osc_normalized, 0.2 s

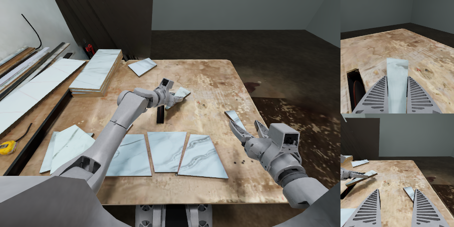R 219 -262 206, 93 -1 -37, -1 -100 0, 90. L 513 -19 86, 68 -47 -56, -57 -82 0, 52. Base. Head 0 48. Camera -107 24 635, 66 0 -75, 0 -100 0

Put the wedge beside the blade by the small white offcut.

[0.000, 0.000, 0.000, 0.000, 0.000, 0.000, -0.50, 0.005, -0.002, 0.008, 0.000, 0.000, 0.000, 0.80, 0.000, 0.000, 0.000, 0.000, 0.000]
